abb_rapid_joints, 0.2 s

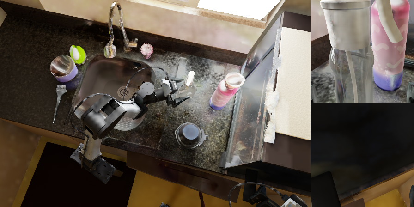R joints -52 70 75 -53 -41 -33, 272 -402 298, 82 0 -57, -3 -100 -4, 98. L joints -9 116 50 63 30 3, 487 64 146, 77 -64 -4, -64 -77 -3, 83. Camera 79 -62 1118, 27 19 -94, 56 -83 0
T_ROB_R: MoveAbsJ [-52.3,69.7,75.0,-53.4,-40.8,-33.1], vmax, fine, tool0;
T_ROB_R: g_MoveTo 98.2;
T_ROB_L: MoveAbsJ [-9.4,115.6,49.7,63.3,30.2,2.8], vmax, fine, tool0;
T_ROB_L: g_MoveTo 83.4;

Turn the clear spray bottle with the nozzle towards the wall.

T_ROB_L: MoveAbsJ [-10.0,118.6,53.0,61.0,28.1,2.0], vmax, fine, tool0;
T_ROB_L: g_MoveTo 83.1;
